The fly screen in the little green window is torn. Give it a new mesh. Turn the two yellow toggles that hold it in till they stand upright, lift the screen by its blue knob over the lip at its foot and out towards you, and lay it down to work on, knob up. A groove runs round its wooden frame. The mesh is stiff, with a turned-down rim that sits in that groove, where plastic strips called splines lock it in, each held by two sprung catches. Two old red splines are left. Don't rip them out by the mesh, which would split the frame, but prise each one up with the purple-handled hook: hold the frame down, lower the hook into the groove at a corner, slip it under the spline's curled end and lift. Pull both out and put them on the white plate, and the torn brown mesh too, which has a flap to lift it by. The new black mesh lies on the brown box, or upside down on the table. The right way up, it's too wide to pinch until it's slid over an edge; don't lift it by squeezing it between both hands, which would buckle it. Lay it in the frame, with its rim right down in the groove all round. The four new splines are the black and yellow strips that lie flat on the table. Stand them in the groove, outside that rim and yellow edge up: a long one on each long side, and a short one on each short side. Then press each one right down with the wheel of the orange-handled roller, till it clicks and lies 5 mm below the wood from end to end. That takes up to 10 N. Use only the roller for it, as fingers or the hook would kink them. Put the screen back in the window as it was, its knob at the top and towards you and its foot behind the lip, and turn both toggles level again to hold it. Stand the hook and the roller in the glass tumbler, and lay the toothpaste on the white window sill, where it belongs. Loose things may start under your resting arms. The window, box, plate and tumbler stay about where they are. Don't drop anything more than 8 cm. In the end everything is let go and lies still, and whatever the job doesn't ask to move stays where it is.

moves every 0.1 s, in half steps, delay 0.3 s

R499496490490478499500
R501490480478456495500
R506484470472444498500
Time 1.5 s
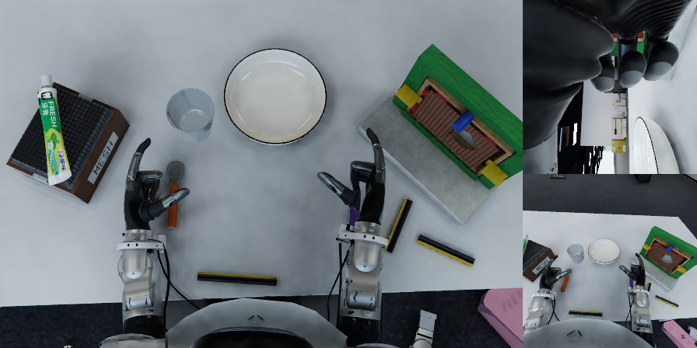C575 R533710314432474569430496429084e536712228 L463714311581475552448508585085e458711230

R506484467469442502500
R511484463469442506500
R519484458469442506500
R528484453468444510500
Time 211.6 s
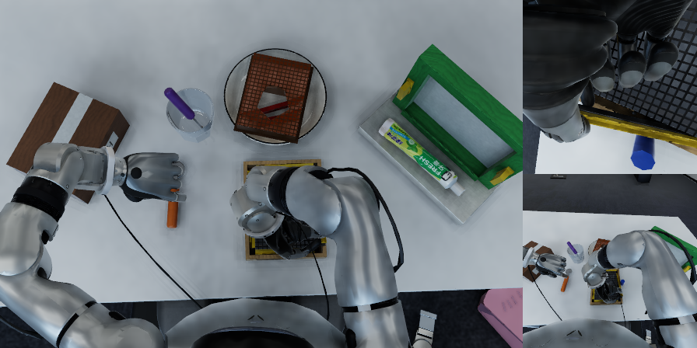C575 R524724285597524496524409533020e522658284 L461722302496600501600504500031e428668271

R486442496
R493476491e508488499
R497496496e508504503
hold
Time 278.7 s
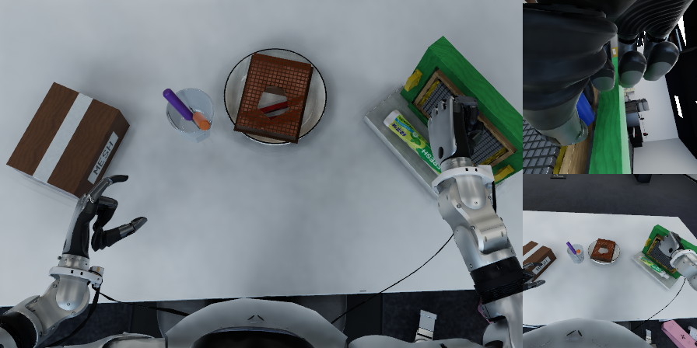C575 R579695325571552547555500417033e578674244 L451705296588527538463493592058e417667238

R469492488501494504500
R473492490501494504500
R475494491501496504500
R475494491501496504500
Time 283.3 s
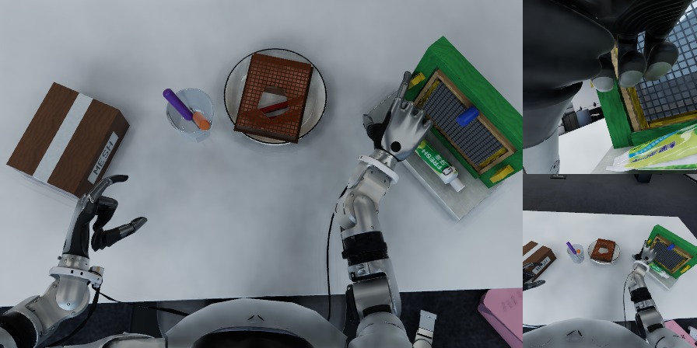C575 R555719340492561579440560447081e542706258 L451705296588527538463493592058e417667238

R492494503
R496496503
R498498502
hold
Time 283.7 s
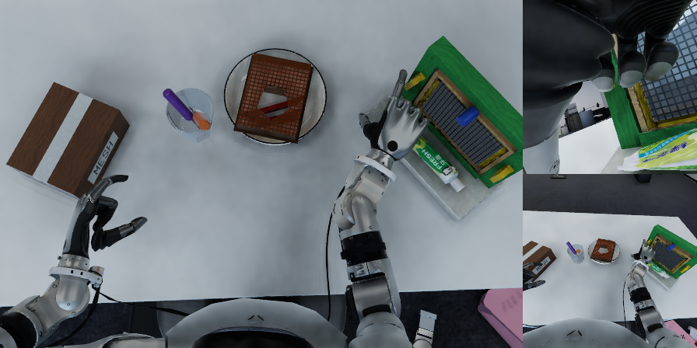C575 R554719341491560579442561447081e542706258 L451705296588527538463493592058e417667238

hold
hold
R507500491
R516502482
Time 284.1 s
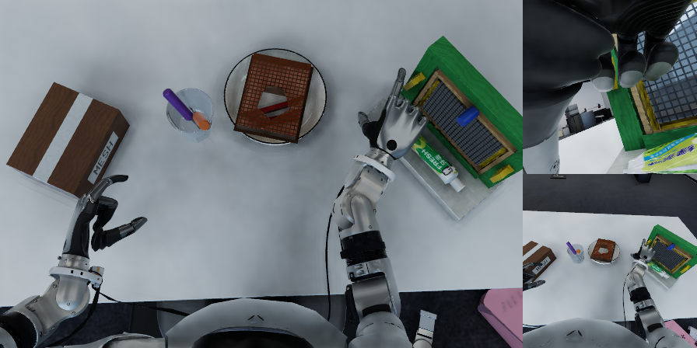C575 R553718341490560580442562447081e542706258 L451705296588527538463493592058e417667238

R521498475
R521494475
R514494484
R516496486498502498500
R518500484
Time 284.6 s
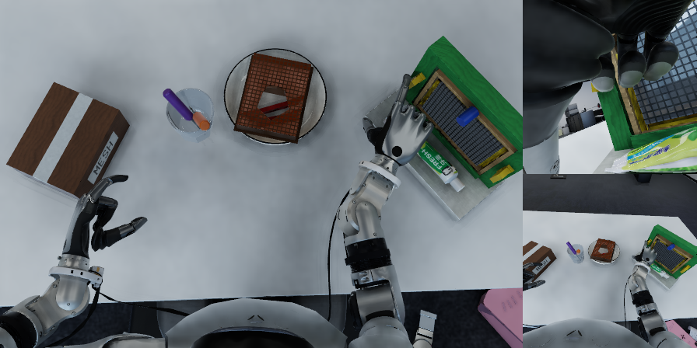C575 R556718337490560579442561446081e544707255 L451705296588527538463493592058e417667238

R521502480
R516502486
R513506490
R513510490
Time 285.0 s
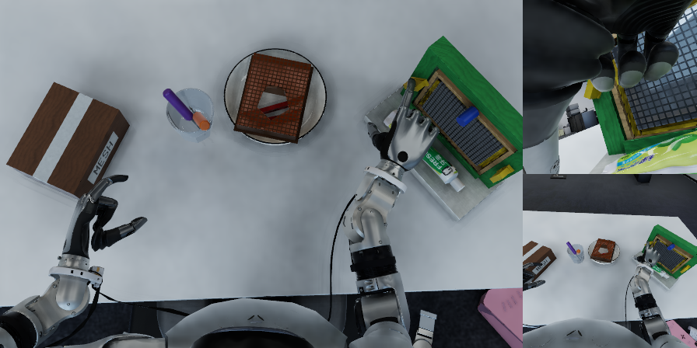C575 R557718335490560579443562446081e545708253 L451705296588527538463493592058e417667238

R516514488
R516516488
R513514490
R511512491
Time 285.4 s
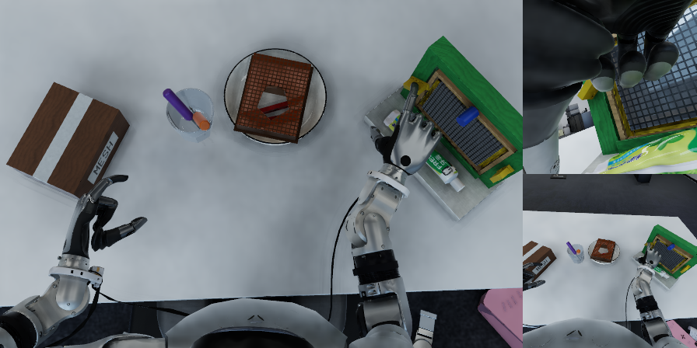C575 R558718334490560579443562446081e546708251 L451705296588527538463493592058e417667238

R511510493
R511510493
R509510493
R507508495
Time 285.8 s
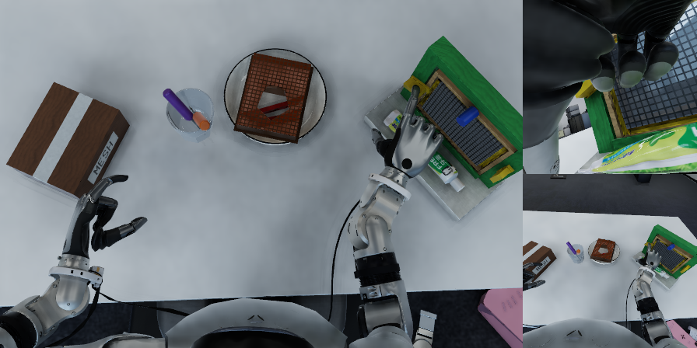C575 R559719334490560580444563446081e546708251 L451705296588527538463493592058e417667238

R504504497
R504502499
hold
hold
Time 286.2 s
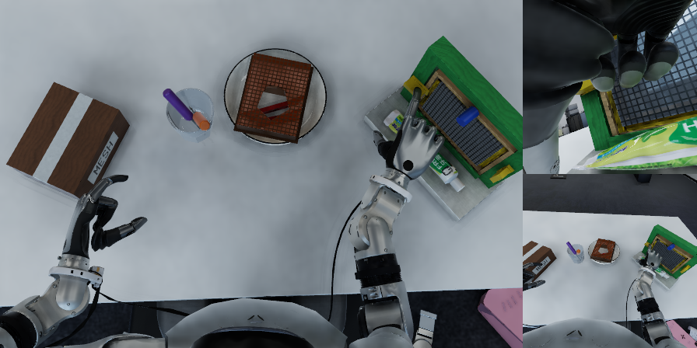C575 R559720333491560579443562446081e546708250 L451705296588527538463493592058e417667238

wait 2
R485494488
R473490478
R460484463
R457482456
